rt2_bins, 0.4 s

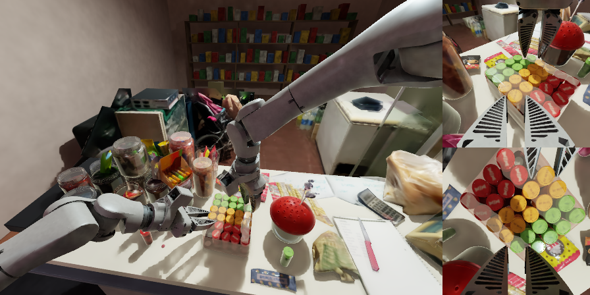R 493 -87 86, 10 -14 -98, 84 55 0, 34. L 449 66 70, 43 -63 -65, -82 -57 0, 35. Base. Camera 52 24 627, 84 0 -54, -1 -100 0

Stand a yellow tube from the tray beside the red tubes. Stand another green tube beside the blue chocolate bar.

0 130 128 123 128 128 128 202 128 127 122 128 128 128 203 128 128 128
